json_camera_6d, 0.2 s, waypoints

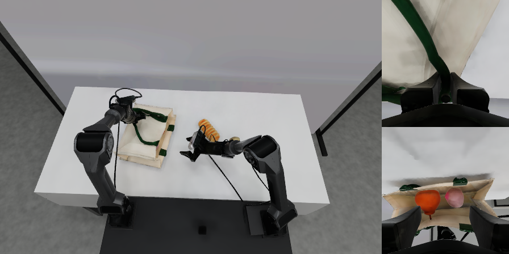R -24 92 1100, -81 -1 59, -37 78 -50, 71. L -282 -37 1128, -3 13 99, -100 2 -3, 14. Camera 1087, 1 -52 -85
{"right": {"position": [-0.024, 0.092, 1.100], "rotation": [0.458, 0.621, 0.635, -0.374, 0.783, -0.496], "gripper": 0.071}, "left": {"position": [-0.282, -0.037, 1.128], "rotation": [0.027, 0.991, -0.128, -0.999, 0.024, -0.029], "gripper": 0.014}}

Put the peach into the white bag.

{"right": {"position": [-0.024, 0.092, 1.100], "rotation": [0.458, 0.621, 0.635, -0.375, 0.783, -0.496], "gripper": 0.072}, "left": {"position": [-0.283, -0.038, 1.129], "rotation": [0.031, 0.993, -0.118, -0.999, 0.028, -0.030], "gripper": 0.000}}
